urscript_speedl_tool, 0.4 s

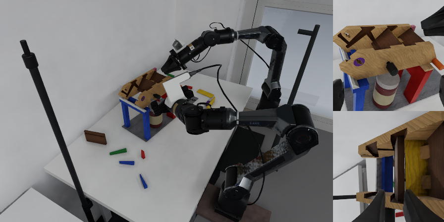R -2 494 888, -81 56 -18, 41 76 51, 16. L -3 480 676, -37 29 88, 88 -21 43, 88. Camera 775, 0 63 78, 100 0 0

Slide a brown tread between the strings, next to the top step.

speedl(in_tool([0.001, -0.001, 0.000, 0.00, 0.00, 0.00]), a=5) # right
rq_move(211) # right
speedl(in_tool([0.000, 0.000, 0.000, 0.00, 0.00, 0.00]), a=5) # left
rq_move(0) # left
